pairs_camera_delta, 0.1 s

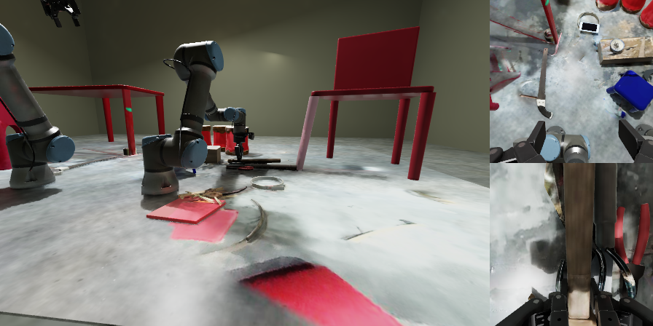R -34 -15 1356, 0 100 1, -22 1 -98, 28. L -811 -627 993, 4 83 56, 99 2 -11, 88. Camera 312, 1 -98 -21

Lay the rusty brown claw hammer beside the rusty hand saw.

R: position x=+0 y=-37 z=-8 rotation rx=+0.1 ry=+0.0 rz=+0.0 grip=-28 | L: position x=+0 y=+0 z=+0
